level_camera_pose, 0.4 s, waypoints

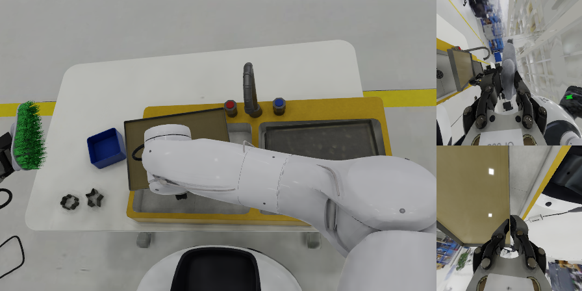R -209 709 248, -19 97 18, 12 20 -97, 2. L -477 488 271, 80 -23 56, -12 -97 -22, 22. Camera 867, -16 89 42, 99 17 0
R448677312481597518512520403002 L381622318580477556488403478022

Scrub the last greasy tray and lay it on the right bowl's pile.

R452668311457585530536547420000 L381622318580478556488403478000
